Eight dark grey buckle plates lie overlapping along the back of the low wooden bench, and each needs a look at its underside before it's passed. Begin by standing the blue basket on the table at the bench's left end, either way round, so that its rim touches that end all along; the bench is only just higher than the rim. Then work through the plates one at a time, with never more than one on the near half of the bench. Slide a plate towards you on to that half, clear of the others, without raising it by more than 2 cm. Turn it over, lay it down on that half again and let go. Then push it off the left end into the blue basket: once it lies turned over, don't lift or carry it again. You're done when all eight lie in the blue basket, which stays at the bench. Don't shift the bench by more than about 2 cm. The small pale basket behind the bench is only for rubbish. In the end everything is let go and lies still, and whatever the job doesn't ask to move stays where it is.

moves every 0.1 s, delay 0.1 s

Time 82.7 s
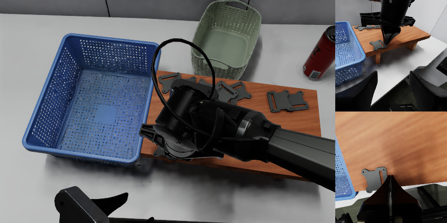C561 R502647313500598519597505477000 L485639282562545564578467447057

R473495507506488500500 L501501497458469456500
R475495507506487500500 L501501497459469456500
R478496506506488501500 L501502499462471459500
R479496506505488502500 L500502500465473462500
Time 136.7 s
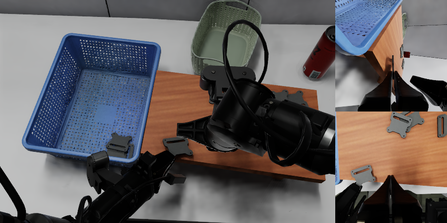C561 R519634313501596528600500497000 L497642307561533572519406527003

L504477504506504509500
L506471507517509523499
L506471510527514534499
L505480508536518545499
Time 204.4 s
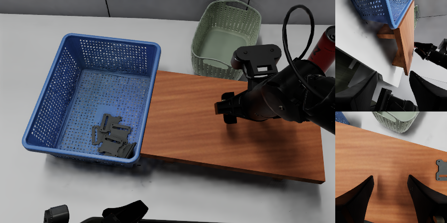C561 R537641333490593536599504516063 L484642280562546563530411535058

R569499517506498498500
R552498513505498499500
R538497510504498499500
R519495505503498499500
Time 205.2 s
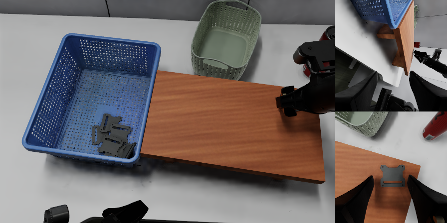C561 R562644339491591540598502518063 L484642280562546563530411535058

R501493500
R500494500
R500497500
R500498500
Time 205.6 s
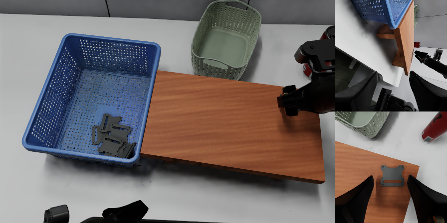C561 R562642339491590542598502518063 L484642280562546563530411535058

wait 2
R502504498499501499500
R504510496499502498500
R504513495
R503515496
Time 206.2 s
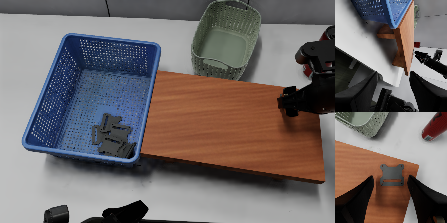C561 R563644338492591541599501517063 L484642280562546563530411535058

R501515498
R500516499
R500513500500500500495
R500509500499500499495
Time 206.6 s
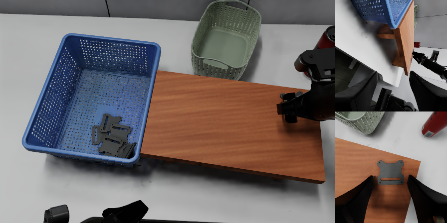C561 R563646337492590542599501516062 L484642280562546563530411535058

R500508499499500499494
R500508498498500499494
R500508498498500499494
R500508498498500499494
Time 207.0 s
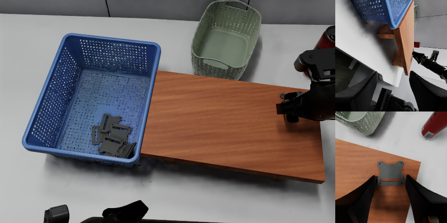C561 R563646338492590543599501516054 L484642280562546563530411535058

R501508498498500499494
R501508498498499499494
R502507498498499499494
R502507498498500499495
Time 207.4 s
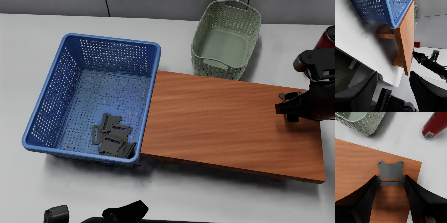C561 R563646338492590543599501516050 L484642280562546563530411535058

R502507498498500499495
R502507498498500499507
R502507498
R502507498
R502507498
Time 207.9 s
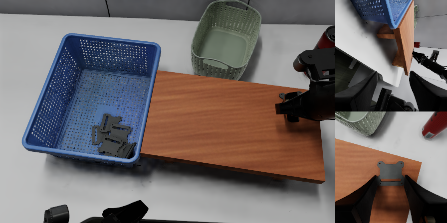C561 R563646338492590543599501516050 L484642280562546563530411535058

R502507498
R502507498
R502507498
R502507498
R499499496498500499505
R496491495
R480491487498498499500
R464492480499496500500
R448492475500495500500
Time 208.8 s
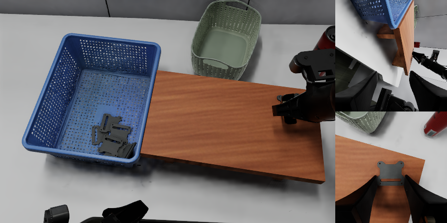C561 R559646335493591541598500517050 L484642280562546563530411535058

R441493473501495501500
R439493471501494501500
R439493470501494501500
R439494469501493500500
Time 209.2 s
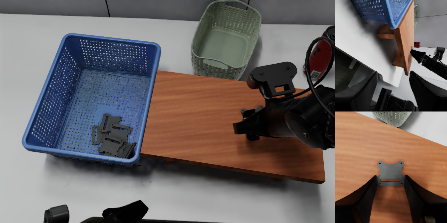C561 R536646325489591539596500527050 L484642280562546563530411535058

R438494471501493500500
R438493472501494501500
R439493473501495501500
R450494478
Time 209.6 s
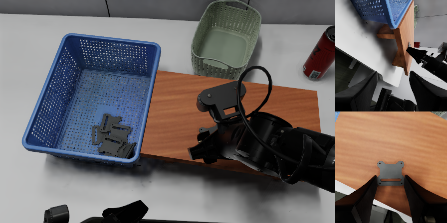C561 R515646315485591538593500536050 L484642280562546563530411535058

R462494483
R473495489
R480495492
R483495493
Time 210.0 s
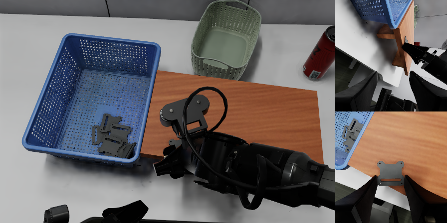C561 R504646311485591538593500537050 L484642280562546563530411535058

R485495494
R490495497
R494495499
R497496500
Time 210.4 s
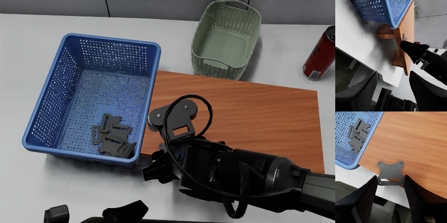C561 R500646309485591539593500537050 L484642280562546563530411535058

R498496500
R498494500501500500514
R498492500501500500514
R500481500500501500506 L503500514502500498500
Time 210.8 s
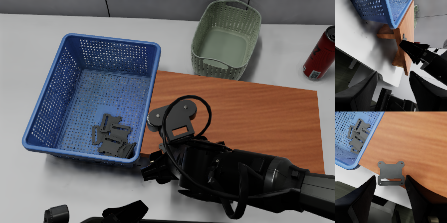C561 R500646309485591539593500537058 L484642280562546563530411535058

R502471501500502500500 L507499527504499497500
R517466504496511499460 L511499544505500495500
R530464506493520499460 L514501553506501495500
R542471508490526499460 L513502545505502496500
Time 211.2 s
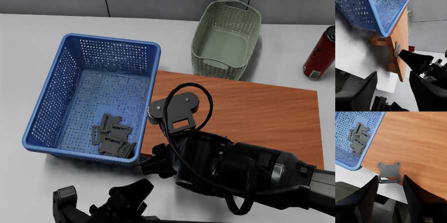C561 R502640310489592538595499531036 L487640292562539568524408530058

R547479509488529499474 L511503533503503497500
R539486506490525501489 L507501517501502497500
R529489504493519501500 L505498508501501497500
R515490501496511502500 L503497502
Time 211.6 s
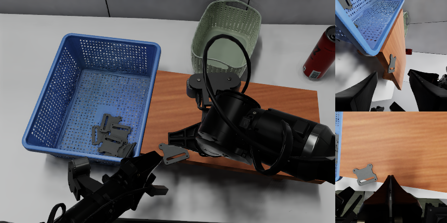C561 R517636312501596529600498503000 L490642303564535568523406527058

R506491500498506502500 L501497501
R502491499499503502500 L501497501
R501491499 L501498501
R500491499 L501498501
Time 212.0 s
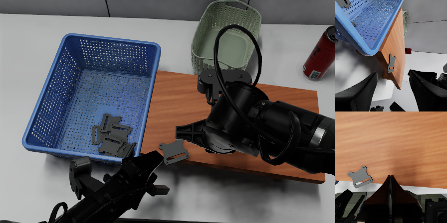C561 R519636313502596526600498497000 L491641303564535568523406526058

R500491499
R500492499
R500495500
R500498500
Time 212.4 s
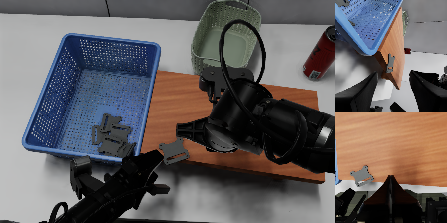C561 R519634313501596526600500496000 L491641303565534568522406526058

hold
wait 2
L506503505499497500500
L513505509499494500500
L514504512499495500500
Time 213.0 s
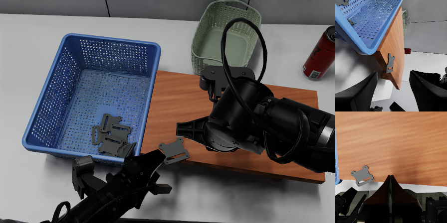C561 R519634313501596526600500496000 L493642304563534569521406527058

L511503513500496500500
L506503508500499501460
L503503505500500501460
L501502501500500501460
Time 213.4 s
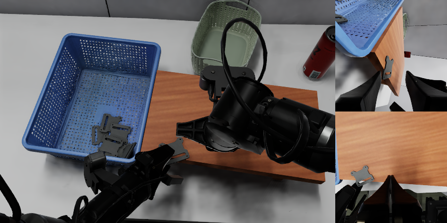C561 R519634313501596526600500496000 L496642307561534572520406528025

L500502500500500501476
L500501499500500500493
hold
L501488502503502504500
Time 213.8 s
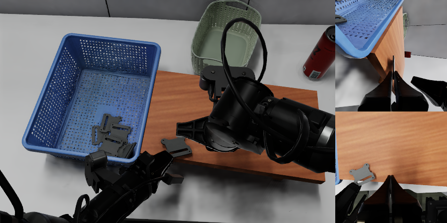C561 R519634313501596526600500496000 L496643308561534572520406528003

L503475505506503508500
L506469508518510523499
L507471510528514535499
L506480507536519546499
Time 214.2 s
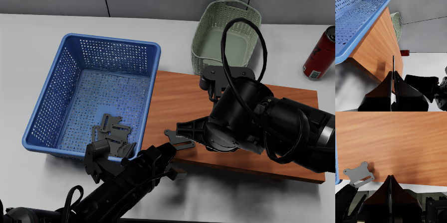C561 R519634313501596526600500496000 L498635310561534572535407514003

L504487504540521550499
L502493502541522552499
L501495501542523553499
L501496500542523553499
